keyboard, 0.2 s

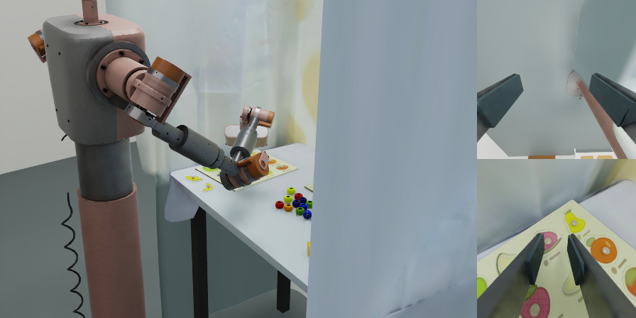R 29 804 1988, 2 71 71, 100 1 -3, 27. L -237 770 2205, -3 100 -1, 56 0 -83, 78. Camera 860, 0 39 92, 100 0 0

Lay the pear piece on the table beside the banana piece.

R> d14 f1 w21 q1
